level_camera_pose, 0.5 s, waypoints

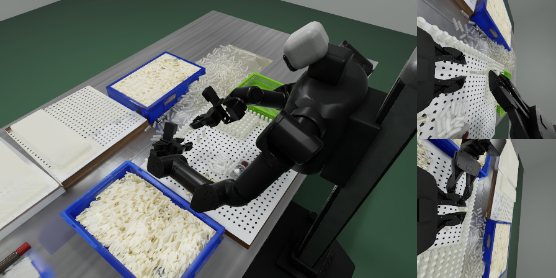R -73 910 952, -71 63 32, 41 -1 91, 13. L -101 996 919, 40 50 77, 89 0 -46, 35. Camera 1075, 0 73 69, 100 0 0
R482727488429563532541499591013 L475749480540550577589500454035

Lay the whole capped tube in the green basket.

R481725488428562532541500591004 L474748479541550577588500453036
